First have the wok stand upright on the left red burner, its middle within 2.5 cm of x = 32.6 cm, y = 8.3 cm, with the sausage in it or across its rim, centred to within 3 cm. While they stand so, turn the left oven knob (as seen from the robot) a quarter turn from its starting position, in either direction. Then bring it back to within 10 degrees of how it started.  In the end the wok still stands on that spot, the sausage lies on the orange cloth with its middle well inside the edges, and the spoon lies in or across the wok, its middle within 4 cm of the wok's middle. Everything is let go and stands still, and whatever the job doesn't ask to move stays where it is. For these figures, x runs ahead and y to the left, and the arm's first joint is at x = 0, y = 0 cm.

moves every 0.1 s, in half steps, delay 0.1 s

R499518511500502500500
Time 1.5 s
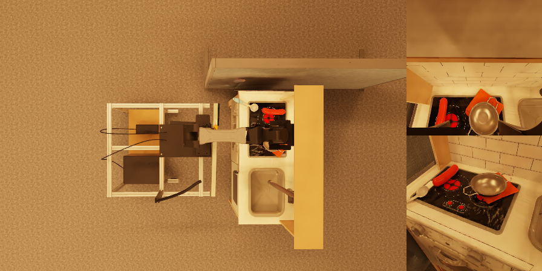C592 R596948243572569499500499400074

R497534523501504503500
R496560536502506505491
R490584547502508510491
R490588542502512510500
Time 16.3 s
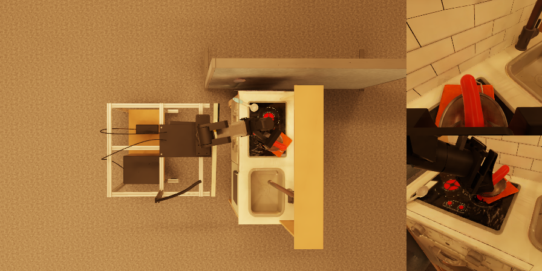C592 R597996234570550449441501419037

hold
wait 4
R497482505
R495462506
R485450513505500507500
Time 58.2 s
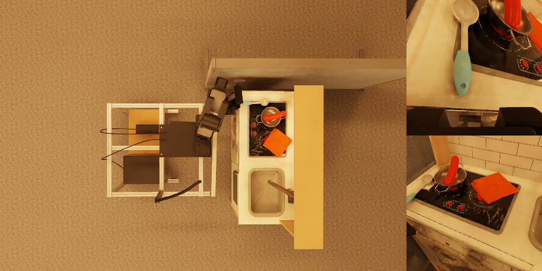C592 R552999271571564472503456410019

R502508496
R501508498
R501508498
R502506501
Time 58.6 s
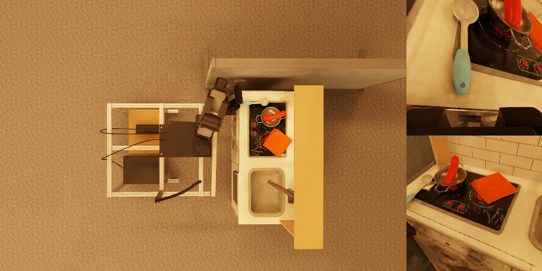C592 R552999271572564472503456410019

R501504503
R500502504
R500502504
R500502504
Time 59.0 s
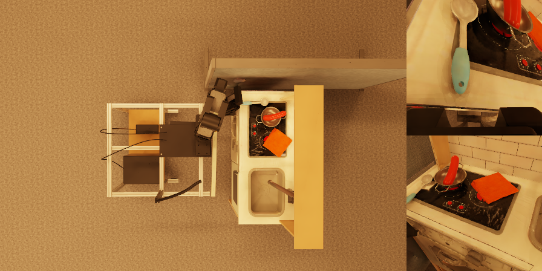C592 R552999271572564472503456410019

R500502504
R500502504
R500502504
R500502504
R500500504
R500494509
R500486513
R501482512504502500508
R502476510503502499508
R501476498500500500514
R499478488496500500508
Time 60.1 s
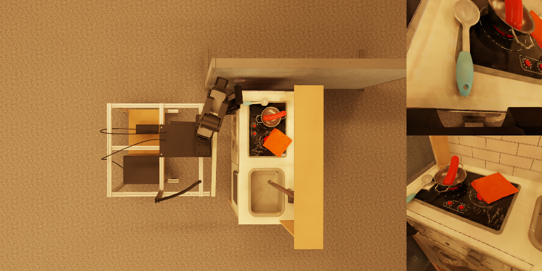C592 R552999273572565474502461408029

R498482481490500502506
R495486478488498501500
R495486478487498503500
R495486478487498503500
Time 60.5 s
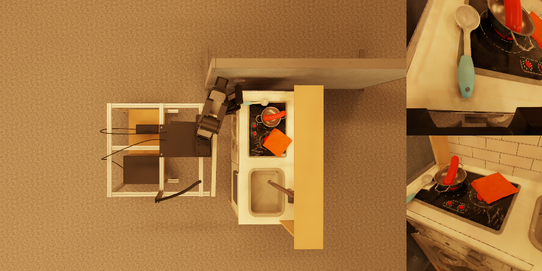C592 R553999274572565475502463407038

R495486478488500501500
R497490479488500501500
R498492481488500501500
R499494488493498501500
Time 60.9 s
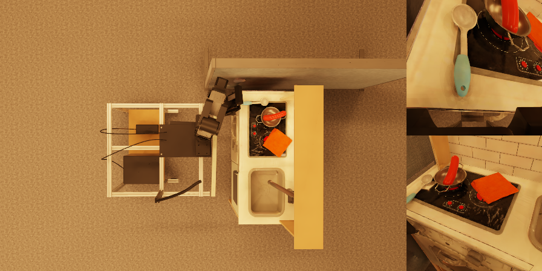C592 R552999272571565474502460408038

R503494495
R504496500
R504498500
hold
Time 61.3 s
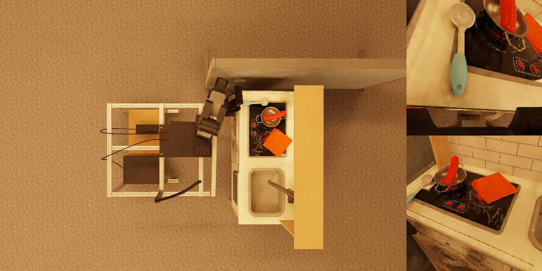C592 R552999271571565473503458409038

hold
hold
R504506500
R505512498
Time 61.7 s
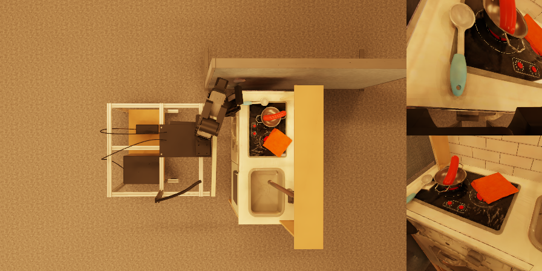C592 R552999271571565472503458409038

R504518496
R501522489
R498524486
R497524487
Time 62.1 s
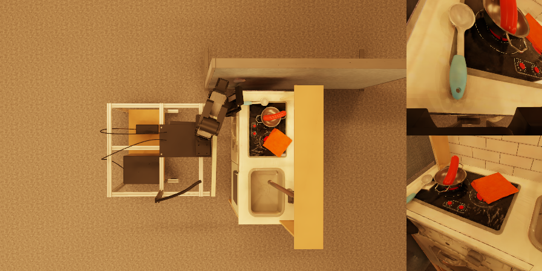C592 R553999271572564473503459409038

R499522488
R499522488
R498518486
R497518483
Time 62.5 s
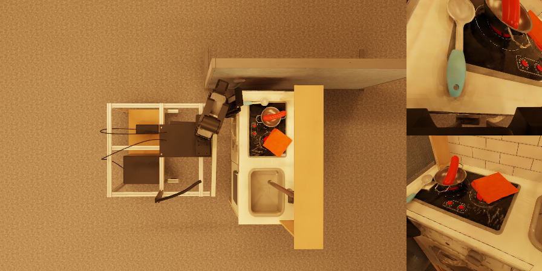C592 R553999270572564474504459409038

R498514481496502500500
R497512479491502500500
R497510479490502502500
R498508481493502501500
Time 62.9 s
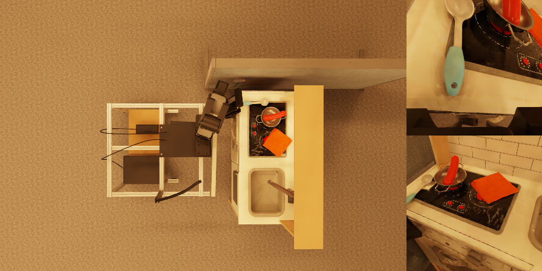C592 R553999269572564474503459409038

R497506483493502501500
R497506483493502501500
R497506483493502501500
R497506483493502501500
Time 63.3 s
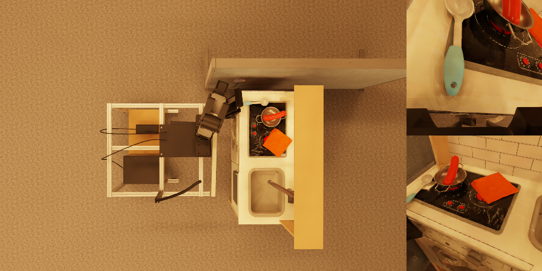C592 R553999269572564474503459409038

R497504483493502501500
R498502486
R497502487
R496500489
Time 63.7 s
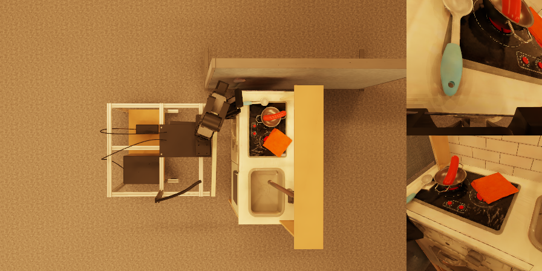C592 R553999268572564472503458410038

R497500492
R497500492
R498500495
hold
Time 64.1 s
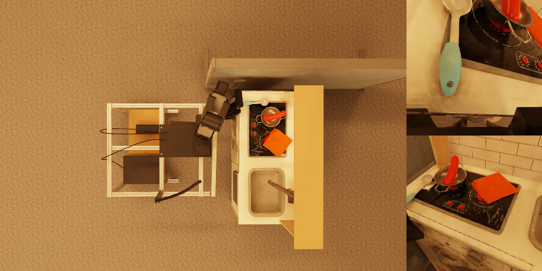C592 R553999268572564472503457410038

hold
R499500502497498501493
R499502506496498500493
R499502511491498500487
R498498508487498500490
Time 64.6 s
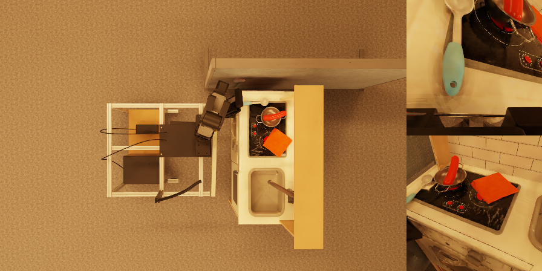C592 R553999269571564472502458409028

R498496513488498501493
R499492506487498500494
R499492511494498499488
R499492511496498500490
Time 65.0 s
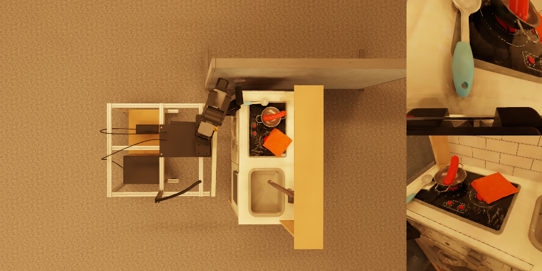C592 R553999270571564469502454411012

R499488502494496499500
R499488502494496499500
R500488500492496498500
R500488500492496498500
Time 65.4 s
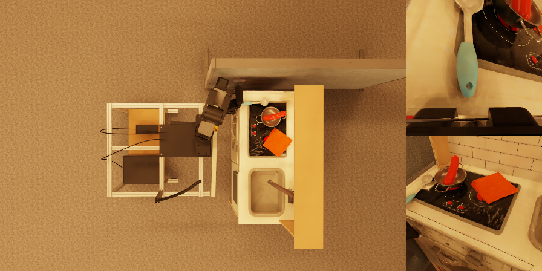C592 R553999271570564469501455411007

R500488500492496498500
R500488500494494499500
R500488500494494499500
R500488500494494499500
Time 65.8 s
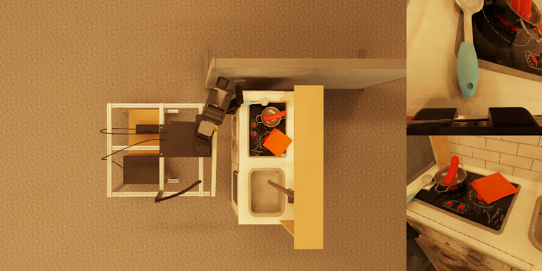C592 R553999271570564468501454411007

R500488500494494499500
R500488500494494499500
R500488500494494499500
R500488500494494499500
R500488500494494499500
R500488500494494499517
R500488500494494499517
R501492503498496499511
R504500515509500500500
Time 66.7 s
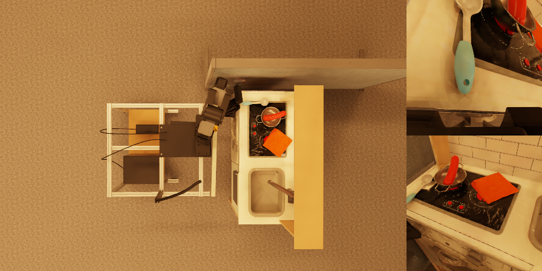C592 R552999269571561466503449414026

R504502515509502500500
R505502513507502499500
R504504511507502499500
R503504513507502499500
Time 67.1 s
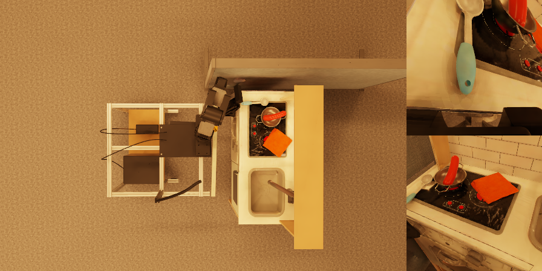C592 R552999269572561467504449414024

R502498514507502499506
R500490518507500499506
R499484520507502499508
R500480518506502501500
R496480516513500502505
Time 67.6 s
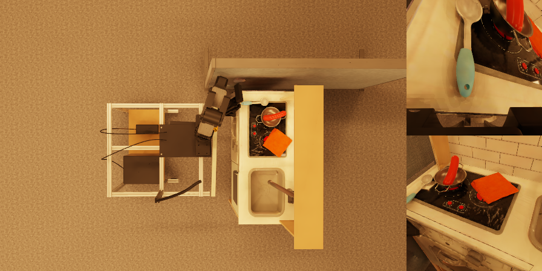C592 R553999270572561467504449414031

R496480513521496502500
R491472509527496504500
R487470503525494508500
R485464495522494509500
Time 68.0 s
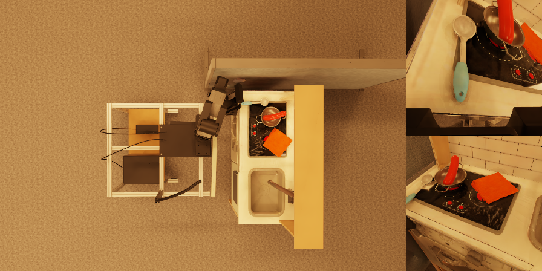C592 R554999273574562475504458409034

R484458479517494511500
R480436468507496512500
R478418467500496513500
R492408471495494515500
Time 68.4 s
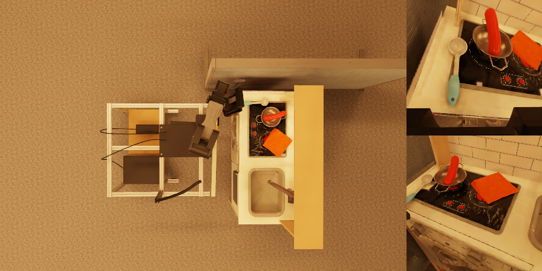C592 R554999272576564485506470405034

R509402478497494514500
R537438476501492516500
R553476479504486515500
R566508488505480516500
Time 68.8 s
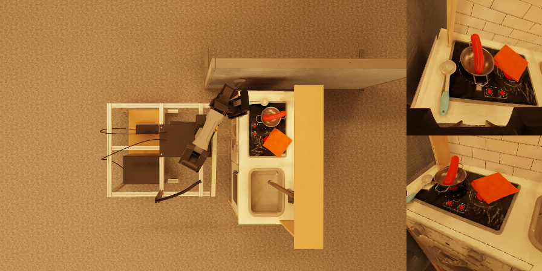C592 R558983268575565485504474404034

R577518511513474513500
R563520527516472508500
R569520532520472505500
R576518531522472504500
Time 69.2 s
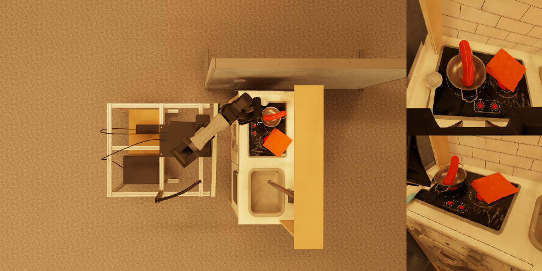C592 R569983263571569488507476403034

R582516527523476503500
R587510527524476501505
R587498536526474497505
R587488536526476493500
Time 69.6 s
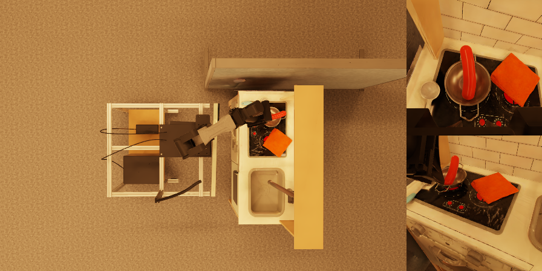C592 R578987261567574496513483402038

R579486535524478492500
R564488534521482493500
R553492528519484494500
R546494525516486495500
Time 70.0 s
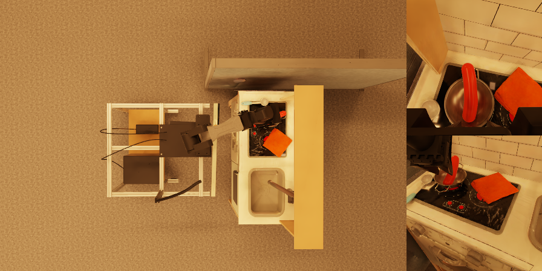C592 R587987262567574505518490402039

R540494522516490495500
R539494521513490495500
R537494520513492495500
R538494519513492495500
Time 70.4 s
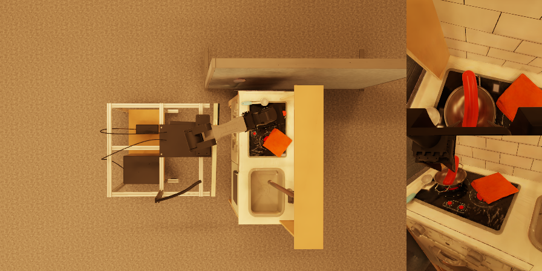C592 R591987263567573509520494402039

R537496516513492495500
R530496515512494495500
R525496517509494495500
R520494519509494495500
